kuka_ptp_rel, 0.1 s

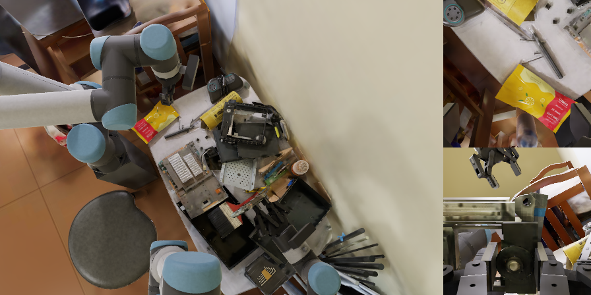R joints -209 -75 111 -36 -38 -149, 400 -135 246, -17 99 -1, 85 14 -50, 28. L joints -203 -116 116 -90 -91 17, 330 293 298, -1 -1 -100, -64 -77 1, 85. Camera 281 -114 1318, 9 17 -98, 89 -46 0

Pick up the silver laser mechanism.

R: PTP_REL {A1 0.05, A2 0.01, A3 -0.02, A4 -0.03, A5 0.00, A6 0.04}
R: GRIP(0.0)
